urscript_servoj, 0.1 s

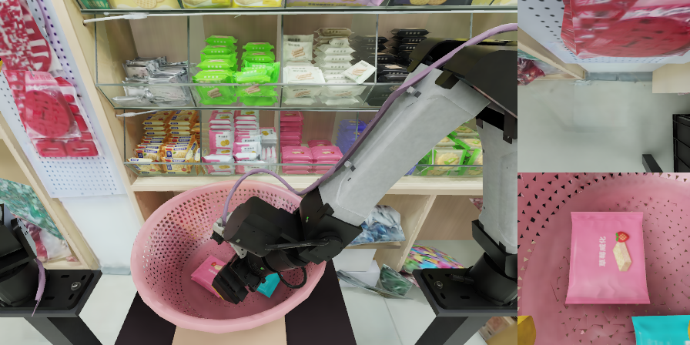R joints 89 117 55 9 20 24, 62 44 -19, 35 56 -75, 85 -53 0, 77. L joints 41 90 110 -88 17 37, 271 571 307, 47 1 -88, 1 -100 -1, 94. Camera -246 -7 415, 83 0 -56, 0 -100 -1
servoj([1.5612, 2.0348, 0.9521, 0.1595, 0.3555, 0.4221]) # right
rq_move(47) # right
servoj([0.7136, 1.5693, 1.9238, -1.5315, 0.3032, 0.6450]) # left
rq_move(0) # left

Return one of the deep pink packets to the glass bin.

servoj([1.5712, 2.0342, 0.9455, 0.1745, 0.3835, 0.4474]) # right
rq_move(45) # right
